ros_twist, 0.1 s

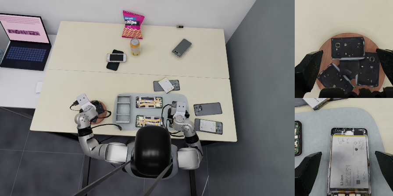R 272 -140 39, 69 -5 -72, -6 -100 1, 80. L 251 366 63, 45 36 -82, 61 -79 -1, 81. Camera -22 26 1009, 34 1 -94, 7 -100 1

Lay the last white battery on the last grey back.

right_twist: {linear: {x: -0.015, y: -0.012, z: -0.001}, angular: {x: -0.01, y: 0.02, z: -0.04}}
right_gripper: {position: 0.082}
left_twist: {linear: {x: 0.000, y: 0.000, z: 0.000}, angular: {x: 0.00, y: 0.00, z: 0.00}}
left_gripper: {position: 0.082}
